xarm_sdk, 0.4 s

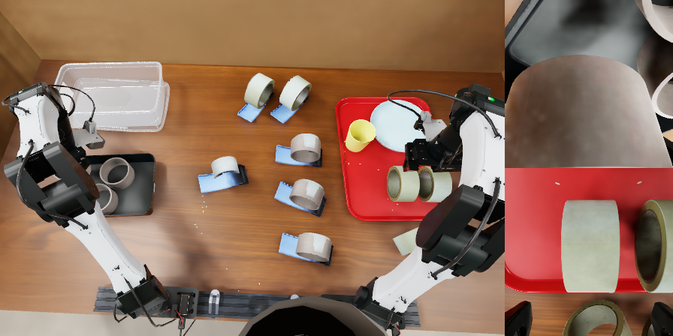R 335 -388 161, -2 0 -100, 2 -100 0, 71. L 323 528 96, -29 23 -93, -64 -77 2, 80. Camera 0 13 908, 39 2 -92, 5 -100 0
right.set_servo_cartesian([334.8, -387.9, 161.4, -179.8, 1.2, 1.3])
right.set_gripper_position(653)
left.set_servo_cartesian([323.4, 528.0, 96.2, 179.0, 21.7, -40.4])
left.set_gripper_position(734)

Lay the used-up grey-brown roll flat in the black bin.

right.set_servo_cartesian([333.3, -386.7, 162.2, -179.5, -0.2, 1.8])
right.set_gripper_position(659)
left.set_servo_cartesian([326.7, 525.5, 97.9, 179.4, 22.3, -41.5])
left.set_gripper_position(373)
